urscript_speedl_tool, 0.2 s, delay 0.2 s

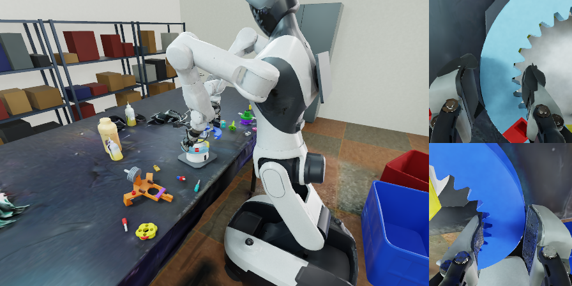R -2 540 1204, 1 100 0, 66 0 75, 37. L -148 581 1039, -38 87 31, 66 2 75, 38. Camera 684, 0 47 88, 100 0 0

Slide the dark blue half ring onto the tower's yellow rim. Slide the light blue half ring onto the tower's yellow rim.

speedl(in_tool([0.005, -0.036, 0.031, 0.00, -0.01, 0.00]), a=5) # right
rq_move(255) # right
speedl(in_tool([0.000, 0.000, 0.000, 0.00, 0.00, 0.00]), a=5) # left
rq_move(255) # left
